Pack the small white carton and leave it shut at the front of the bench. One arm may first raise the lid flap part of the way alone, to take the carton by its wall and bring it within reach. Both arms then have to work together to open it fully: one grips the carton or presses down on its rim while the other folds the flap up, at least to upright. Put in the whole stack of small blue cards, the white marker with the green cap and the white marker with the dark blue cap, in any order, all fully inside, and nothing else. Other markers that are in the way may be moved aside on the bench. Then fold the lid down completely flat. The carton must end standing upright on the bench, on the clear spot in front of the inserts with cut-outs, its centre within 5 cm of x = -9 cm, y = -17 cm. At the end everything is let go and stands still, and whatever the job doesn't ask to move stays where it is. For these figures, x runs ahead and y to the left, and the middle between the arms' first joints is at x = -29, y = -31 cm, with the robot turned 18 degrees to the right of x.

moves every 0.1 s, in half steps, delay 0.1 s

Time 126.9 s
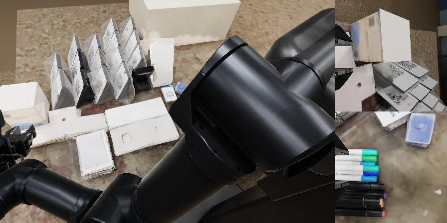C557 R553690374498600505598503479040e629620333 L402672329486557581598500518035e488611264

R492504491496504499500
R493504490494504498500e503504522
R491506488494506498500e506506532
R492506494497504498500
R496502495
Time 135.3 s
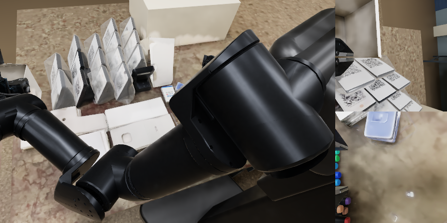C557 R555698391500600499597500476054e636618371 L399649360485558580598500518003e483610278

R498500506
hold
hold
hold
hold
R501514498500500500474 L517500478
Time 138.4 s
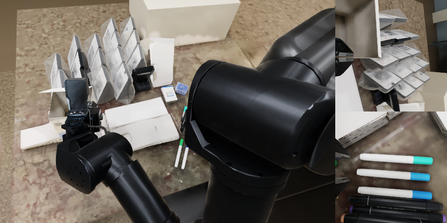C557 R543698353495600506599506487028e629622358 L457649342491557582599500510003e526616243

R490454530515472514500 L558502516500502500498
R485452526518470516500 L573502520e518484473
R481458516519470514500 L572502517500504497498e510482467
R479460502518470513507 L573508510498510499498
R477460500516470515507 L571512509500510500498
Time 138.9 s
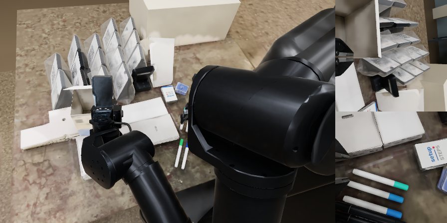C557 R539687357480596517597518515030e633620367 L473650346494557582600500508003e531613238

R478462499516470515505 L571518506500510500498
R479462502519470514500 L572522504500512500498e501478468
R478462499518470516507 L568526499498516499498e491476466
R478462499516470515507e510492517 L569530495498520499498
R478464499518470513505e508492516 L568532493498518499498
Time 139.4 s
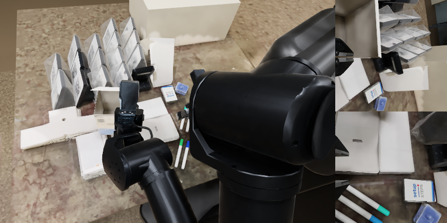C557 R534678356461589524586526544040e634617374 L489654347503557582600501496003e533608232

R478462499516472515500 L569534492498518499498
R478462499516470515508 L541520496500510500498
R479462502519470514508 L515510496
R479462502519470514505
R478462499516470515500 Le488498496
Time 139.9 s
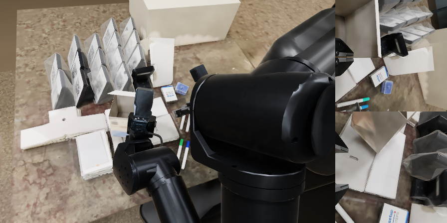C557 R528669356444579524567527569048e635615381 L498659346510557581599500488003e533606229

R477460500518470516507 Le488498496
R477460500519470514507
R478462499518470513505
R477460500518472516500e502486524
R479460502519472514508e502486524
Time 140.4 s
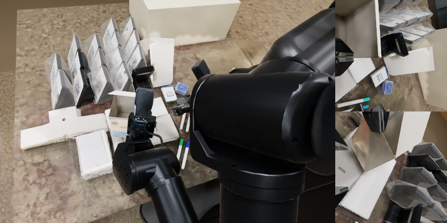C557 R522659355428567518541522588055e635611389 L498659346509557581599500488003e532606229

R480462500518472513508
R477460500518470516505
R480462500518470516500
R488476503511484508500
R489478504510486507508
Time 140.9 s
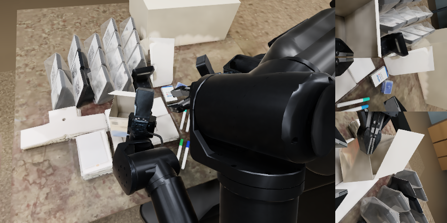C557 R518651354418556508518512598062e634606396 L498659346509557581599500488003e532606229

R487476498511482508508
R487476500511482508505
R493484500506490505500
R493488502506492505500
R493488500506490505500
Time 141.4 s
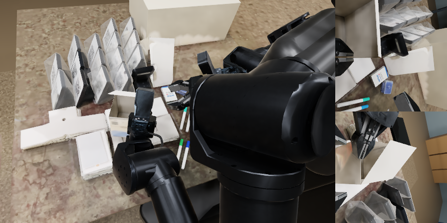C557 R515646354414551501504506600069e633604399 L498659346509557581599500488003e532606229

R494486501506490505500
R493486500506492505500
R493488500506492505500
R494488498506490505500
R496490499505494504500
